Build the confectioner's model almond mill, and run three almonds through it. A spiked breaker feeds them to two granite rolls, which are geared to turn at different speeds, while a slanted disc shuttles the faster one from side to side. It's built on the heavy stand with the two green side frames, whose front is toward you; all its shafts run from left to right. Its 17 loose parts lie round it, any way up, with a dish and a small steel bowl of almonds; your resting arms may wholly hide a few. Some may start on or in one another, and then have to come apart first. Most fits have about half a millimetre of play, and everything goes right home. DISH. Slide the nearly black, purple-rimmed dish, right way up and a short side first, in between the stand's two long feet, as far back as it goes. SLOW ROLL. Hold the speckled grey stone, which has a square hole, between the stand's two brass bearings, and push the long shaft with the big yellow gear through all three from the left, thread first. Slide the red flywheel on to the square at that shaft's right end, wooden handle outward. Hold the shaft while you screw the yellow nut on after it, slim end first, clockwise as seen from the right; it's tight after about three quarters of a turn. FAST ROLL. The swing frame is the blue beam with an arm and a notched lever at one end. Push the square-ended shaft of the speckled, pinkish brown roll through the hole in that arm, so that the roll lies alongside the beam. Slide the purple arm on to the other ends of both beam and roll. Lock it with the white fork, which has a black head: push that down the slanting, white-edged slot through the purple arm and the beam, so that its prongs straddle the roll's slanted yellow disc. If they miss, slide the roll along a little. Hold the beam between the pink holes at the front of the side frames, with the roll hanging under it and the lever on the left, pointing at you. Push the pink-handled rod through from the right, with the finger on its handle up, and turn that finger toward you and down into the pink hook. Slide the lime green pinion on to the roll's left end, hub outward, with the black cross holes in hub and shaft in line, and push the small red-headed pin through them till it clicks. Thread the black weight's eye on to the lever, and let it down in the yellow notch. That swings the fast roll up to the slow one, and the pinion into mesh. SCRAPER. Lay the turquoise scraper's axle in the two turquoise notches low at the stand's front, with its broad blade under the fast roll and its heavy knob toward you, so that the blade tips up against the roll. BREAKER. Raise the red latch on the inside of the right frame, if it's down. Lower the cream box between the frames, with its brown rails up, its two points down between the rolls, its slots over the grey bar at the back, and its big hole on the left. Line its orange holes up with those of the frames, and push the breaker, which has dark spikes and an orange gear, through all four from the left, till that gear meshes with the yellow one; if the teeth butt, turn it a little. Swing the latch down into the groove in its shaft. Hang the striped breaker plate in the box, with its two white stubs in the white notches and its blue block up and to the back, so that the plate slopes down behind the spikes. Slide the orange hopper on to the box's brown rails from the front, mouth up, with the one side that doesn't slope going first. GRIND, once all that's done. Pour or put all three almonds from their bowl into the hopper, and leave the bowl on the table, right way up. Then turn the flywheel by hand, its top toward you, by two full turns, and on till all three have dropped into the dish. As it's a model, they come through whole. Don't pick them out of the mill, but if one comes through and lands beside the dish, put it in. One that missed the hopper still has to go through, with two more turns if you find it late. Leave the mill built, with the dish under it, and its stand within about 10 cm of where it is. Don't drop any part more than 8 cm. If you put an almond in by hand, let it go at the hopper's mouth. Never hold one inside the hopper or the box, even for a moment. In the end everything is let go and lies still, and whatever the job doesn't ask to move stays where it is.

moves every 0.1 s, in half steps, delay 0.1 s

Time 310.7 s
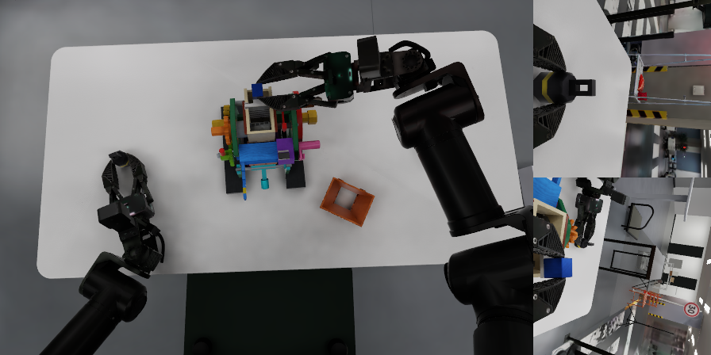C580 R490656320403525497492482598024e575631239 L404711303465525590593500536036e395650180

L498502498500500500489
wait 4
R500504502494500499490 L498480500
R500508502488500499490 L498460500
R502508504486500499490 L510436497
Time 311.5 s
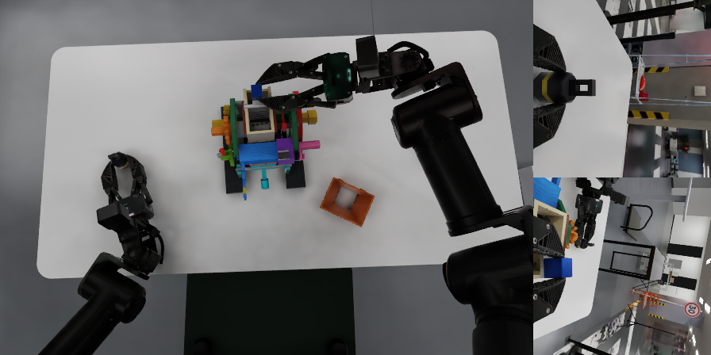C580 R490657320403525496493487599024e574630240 L404708301464527589593501537036e392648179

R502508504486500499490 L522420496
R500508504490500497490 L522440498
R500504502492500499490 L535456489500506498490
R500502502492498499490 L549462477496508498490
